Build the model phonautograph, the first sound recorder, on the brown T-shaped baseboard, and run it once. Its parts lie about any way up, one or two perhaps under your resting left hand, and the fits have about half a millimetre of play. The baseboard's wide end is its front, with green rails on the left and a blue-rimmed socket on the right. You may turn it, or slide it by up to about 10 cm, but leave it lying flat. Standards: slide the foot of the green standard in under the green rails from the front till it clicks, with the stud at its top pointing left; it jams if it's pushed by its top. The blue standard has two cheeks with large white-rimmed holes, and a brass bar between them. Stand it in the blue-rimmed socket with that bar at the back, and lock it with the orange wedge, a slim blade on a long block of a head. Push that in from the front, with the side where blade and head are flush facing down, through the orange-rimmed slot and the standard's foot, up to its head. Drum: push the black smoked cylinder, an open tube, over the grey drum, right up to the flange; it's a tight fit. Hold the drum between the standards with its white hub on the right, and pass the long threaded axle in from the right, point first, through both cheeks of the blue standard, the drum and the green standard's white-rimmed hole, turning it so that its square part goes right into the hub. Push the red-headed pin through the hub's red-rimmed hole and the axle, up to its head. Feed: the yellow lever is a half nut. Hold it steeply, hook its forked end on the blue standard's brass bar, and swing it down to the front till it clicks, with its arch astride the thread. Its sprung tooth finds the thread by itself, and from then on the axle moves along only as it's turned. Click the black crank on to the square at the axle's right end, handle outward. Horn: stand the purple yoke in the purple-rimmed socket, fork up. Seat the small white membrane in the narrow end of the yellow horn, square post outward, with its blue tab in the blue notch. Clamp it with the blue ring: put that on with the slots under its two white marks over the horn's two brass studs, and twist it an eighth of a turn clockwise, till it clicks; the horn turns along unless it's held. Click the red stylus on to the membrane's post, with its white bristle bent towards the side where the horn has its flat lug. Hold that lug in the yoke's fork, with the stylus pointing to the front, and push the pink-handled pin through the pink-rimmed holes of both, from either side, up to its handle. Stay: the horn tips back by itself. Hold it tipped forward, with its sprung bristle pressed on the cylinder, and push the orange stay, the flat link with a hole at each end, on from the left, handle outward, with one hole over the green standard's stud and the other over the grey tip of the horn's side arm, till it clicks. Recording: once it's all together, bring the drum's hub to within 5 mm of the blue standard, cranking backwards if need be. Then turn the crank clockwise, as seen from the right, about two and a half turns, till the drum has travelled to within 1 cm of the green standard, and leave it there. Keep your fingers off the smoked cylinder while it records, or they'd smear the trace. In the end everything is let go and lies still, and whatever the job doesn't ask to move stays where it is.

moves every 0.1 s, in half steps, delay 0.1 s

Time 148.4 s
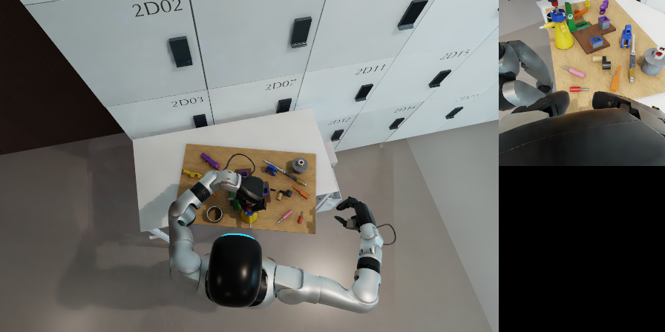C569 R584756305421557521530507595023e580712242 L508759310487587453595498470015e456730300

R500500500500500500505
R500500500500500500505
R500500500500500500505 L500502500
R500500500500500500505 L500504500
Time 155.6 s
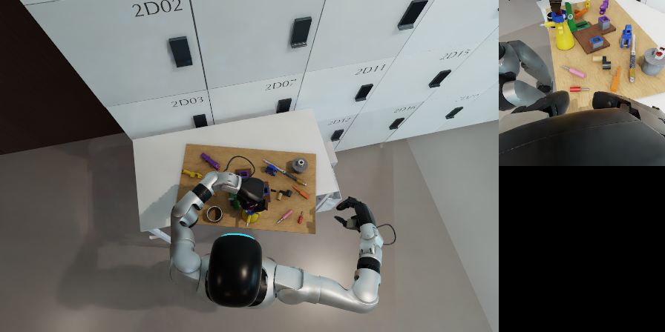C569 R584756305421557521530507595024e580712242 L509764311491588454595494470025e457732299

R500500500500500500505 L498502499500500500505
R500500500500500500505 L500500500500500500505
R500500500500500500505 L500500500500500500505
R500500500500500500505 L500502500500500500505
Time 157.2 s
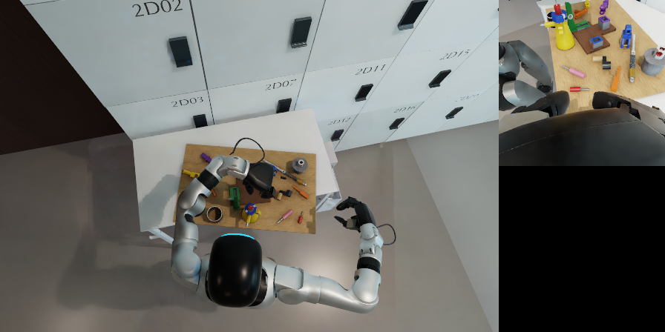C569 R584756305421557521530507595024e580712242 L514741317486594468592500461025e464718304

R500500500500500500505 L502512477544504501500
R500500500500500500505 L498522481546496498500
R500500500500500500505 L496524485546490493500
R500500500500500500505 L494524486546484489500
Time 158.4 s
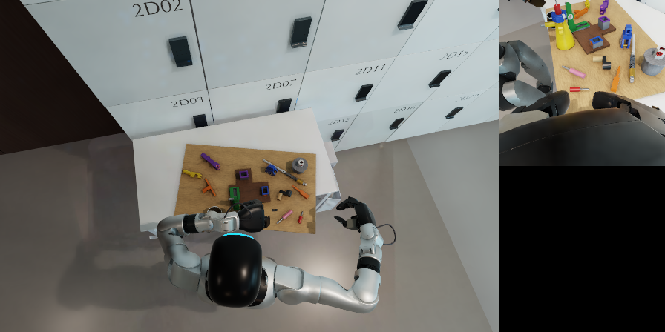C569 R584756305421557521530507595024e580712242 L510758302500595531598505483025e445742288

R500500500500500500505 L496522485521502488500
R500500500500500500505 L495522488518504491500
R500500500500500500505 L492524489514506494500
R500500500500500500505 L495518488514506494500
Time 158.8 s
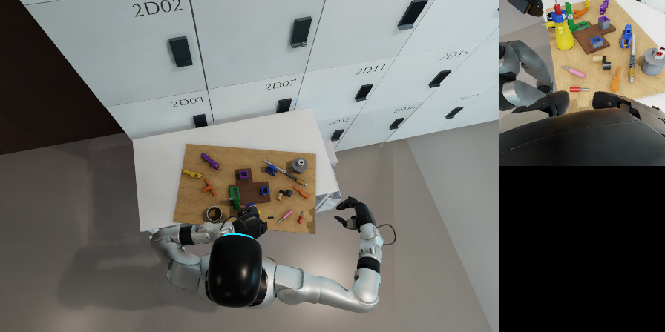C569 R584756305421557521530507595024e580712242 L509763300507591541599501483025e441746280

R500500500500500500505 L494516490511506496500
R500500500500500500505 L493518492508504497500
R500500500500500500505 L496510494505504498500
R500500500500500500505 L495512491505504498500
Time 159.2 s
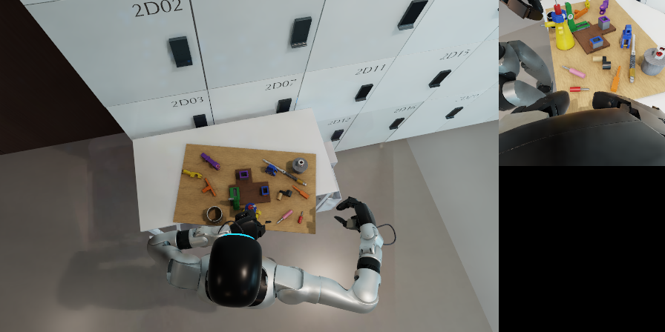C569 R584756305421557521530507595024e580712242 L508766299510588546598499480025e438746277

R500500500500500500505 L494512490505504498500
R500500500500500500505 L491516491507504499500
R500500500500500500505 L493512492507504499500
R500500500500500500505 L497508492
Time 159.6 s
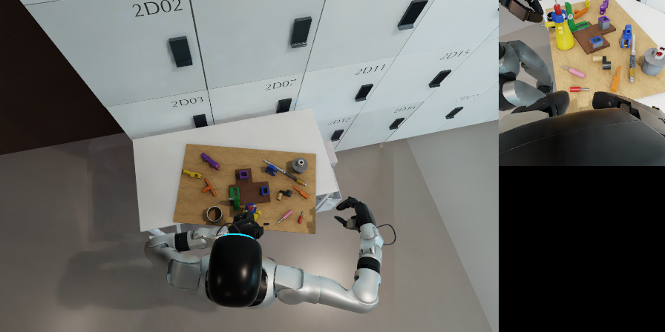C569 R584756305421557521530507595024e580712242 L507768299512587549598499478025e436746275

R500500500500500500505 L499504493
R500500500500500500505 L500504491
R500500500500500500505 L500504491
R500500500500500500505 L499504493
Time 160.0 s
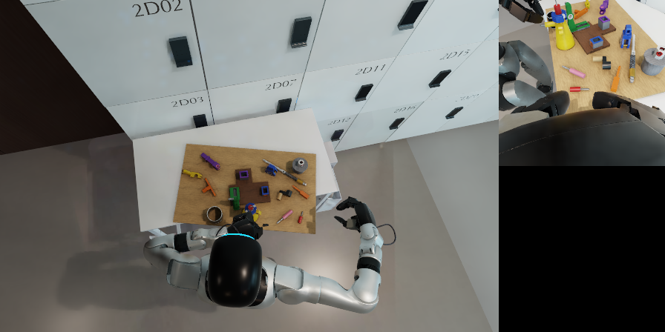C569 R584756305421557521530507595024e580712242 L506769299512586550597500477025e436746274

R500500500500500500505 L501500494
R500500500500500500505 L500500496
R500500500500500500505
R500500500500500500505
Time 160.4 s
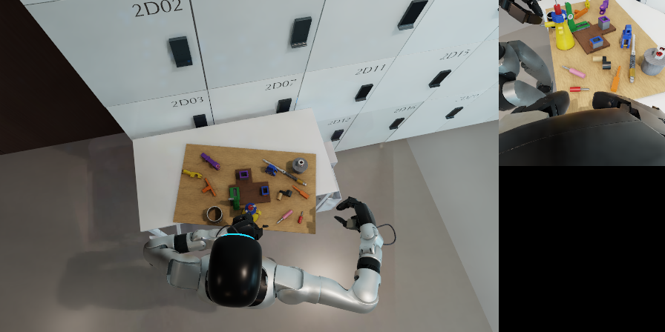C569 R584756305421557521530507595024e580712242 L506769298512586550597500477025e436746274

R500500500500500500505
R500500500500500500505 L502510505
R500500500500500500505 L504518511
R500500500500500500505 L504524515
R500500500500500500505 L502516510
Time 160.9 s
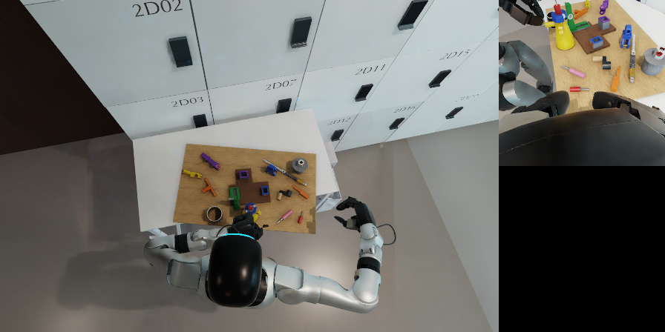C569 R584756305421557521530507595024e580712242 L507770299513586550597499477025e436746274

R500500500500500500505 L502514510
R500500500500500500505 L503514508
R500500500500500500505 L504516511500498500500
R500500500500500500505 L502516510e505496513
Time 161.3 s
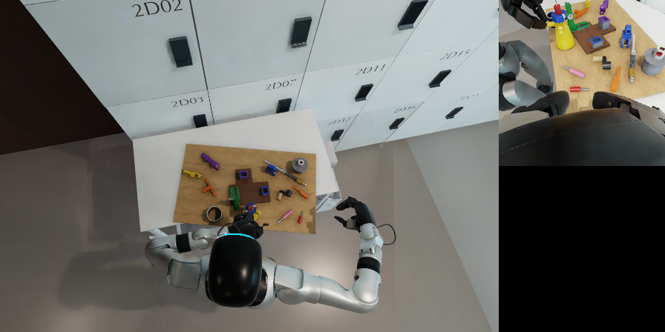C569 R584756305421557521530507595024e580712242 L507773300512586550597499477025e437747274

R500500500500500500505 L502516510e504494515
R500500500500500500505 L501512507
R500500500500500500505 L501508503
R500500500500500500505
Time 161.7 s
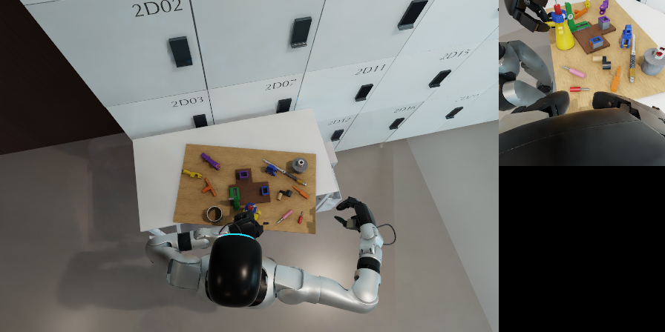C569 R584756305421557521530507595024e580712242 L507775302512586550598500478025e437746275

R500500500500500500505
R500500500500500500505
R500500500500500500505
R500500500500500500505
R500500500500500500505
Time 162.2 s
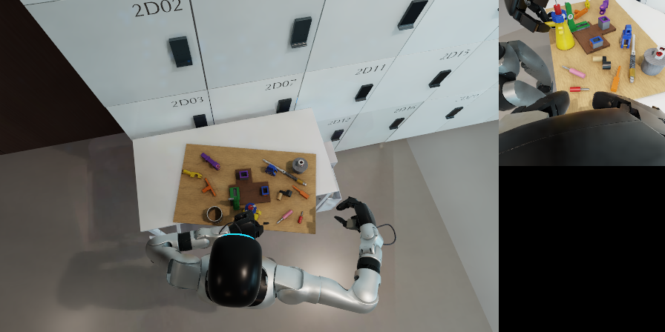C569 R584756305421557521530507595024e580712242 L507775302512586550598500478025e437746276

R500500500500500500505
R500500500500500500505 L501498503500500500474
R500500500500500500505 L500498500500500500474
R500500500500500500505 L500500500500500500483
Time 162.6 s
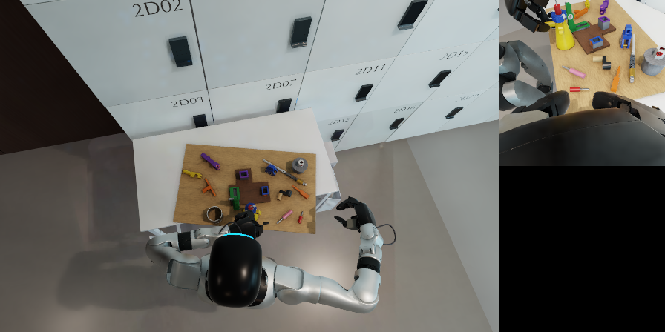C569 R584756305421557521531507595024e580712242 L507775302512586550597499478016e437746276

R500500500500500500505 L500500500500500500491
R500500500500500500505 L500500500500500500491
R500500500500500500505 L500500500500500500491
R500500500500500500505
R500500500500500500505
R500500500500500500505
R500500500500500500505
R500500500500500500505 L501478498
R500500500500500500505 L499458497
R500500500500500500505 L505442509500496496491
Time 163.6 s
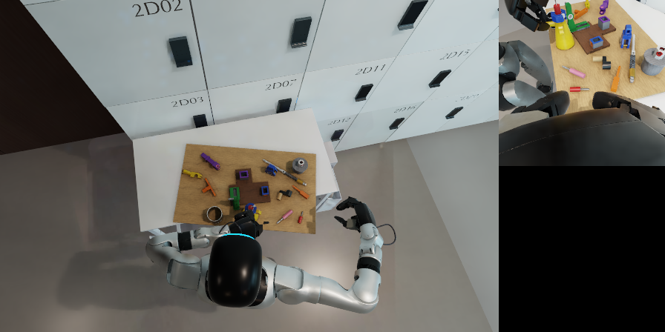C569 R584756305421557521531507595024e580712242 L507774302511586550598500478013e437746276

R500500500500500500505 L510440520500492491491
R500500500500500500505 L510438529498490490491
L510434534499488488491
L507424535497488488491
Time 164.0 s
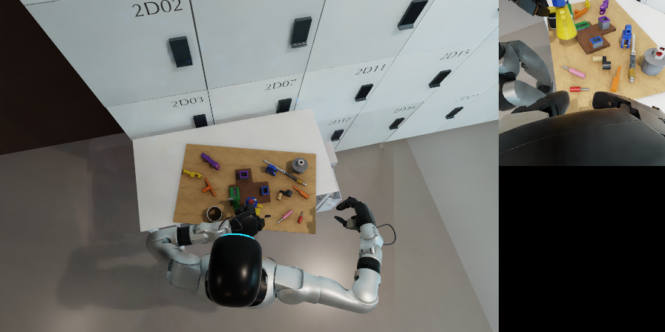C569 R584756305421557521531507595024e580712242 L508764306512586550598496483013e438744280

L504418533497488488491
L496410531497490488491
L490404531496490489491
L458414540494486490491
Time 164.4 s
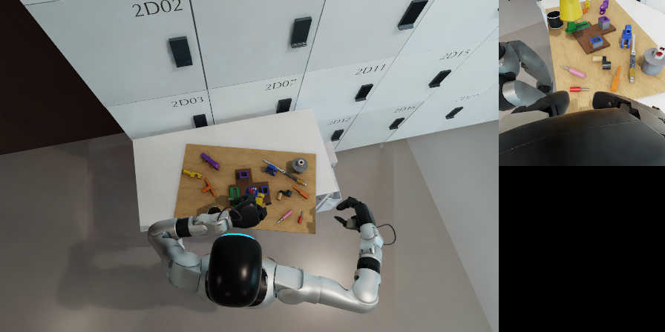C569 R584756305421557521531507595024e580712242 L509750311514585550599490489013e438739286

L432424549491484491491
L416458548491480491491
L424480541494482490491
L428500538495480493491
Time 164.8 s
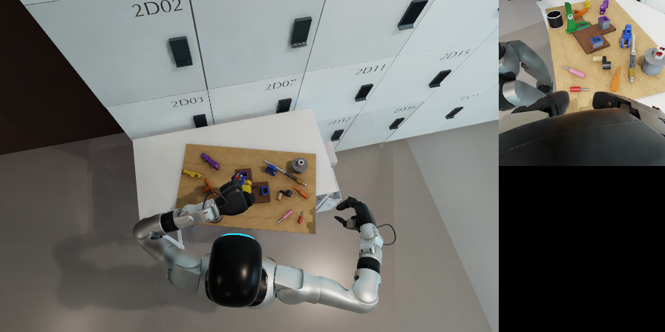C569 R584756305421557521531507595024e580712242 L497741318513588546599486499013e431729284

L451496532500486496491
L449500526500486496491
L439508526500486496491
L419516529498480499491e473482451
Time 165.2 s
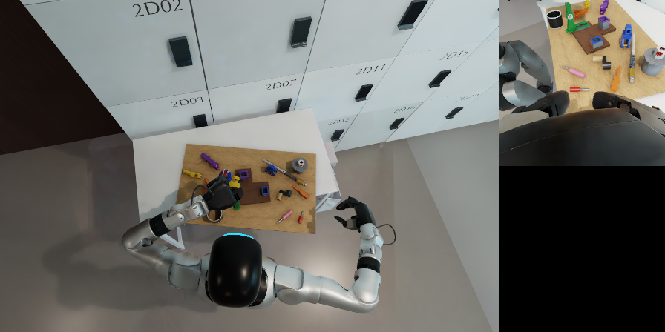C569 R584756305421557521531507595024e580712242 L488743321511589544598484508013e425726277

L447504526504486497491e485492471
L447500523505486498491
L434504521508486502491
L414514520505480504491
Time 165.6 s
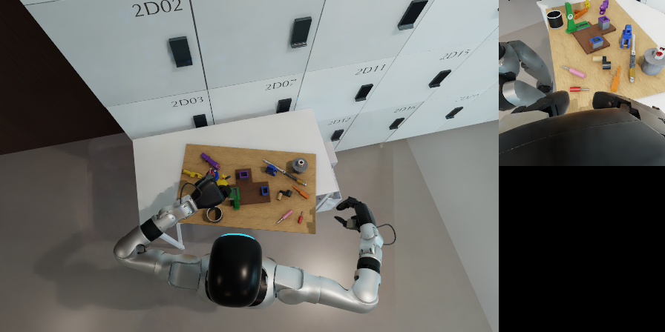C569 R584756305421557521530507595024e580712242 L477747323508590542597484516012e422723271

L442502518506486501491
L443500517510488503491
L434506512509488504491
L415514510508484511491
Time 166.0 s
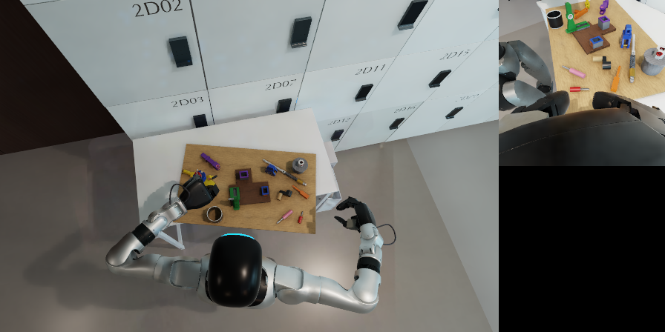C569 R584756305421557521530507595024e580712242 L467751323504591542596486523012e420718265

L442500514510490507491
L444502510513494509491
L438512503513496511491
L424524496510494516491
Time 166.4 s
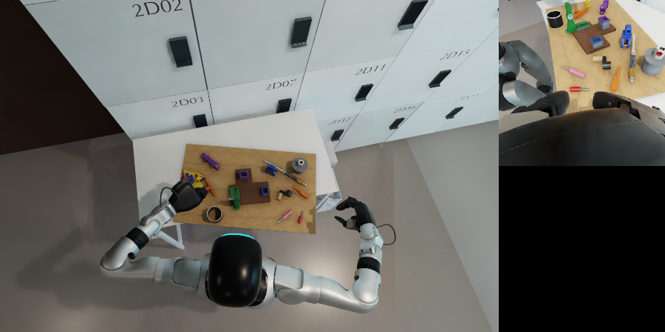C569 R584756305421557521531507595024e580712242 L456755322498591542596489527012e419713261

L439532497514502516491
L458538495514508516491
L472536493509508513491
L487534494505508512491
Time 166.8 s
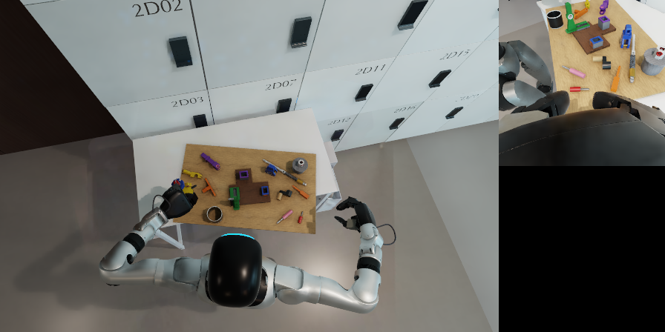C569 R584756305421557521530507595024e580712242 L448762320493588546597495526012e419713259

L500530500506508510491
L504526502505506507491
L496526500503504508491
L490524502501500507491
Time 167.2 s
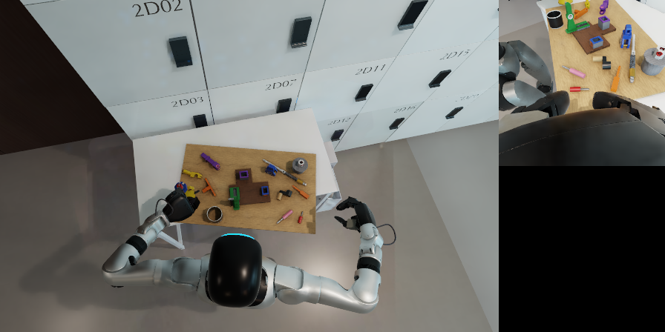C569 R584756305421557521530507595024e580712242 L449768319493587549598496521012e419718258

L489520504
L489512504
L488512503
L488512505
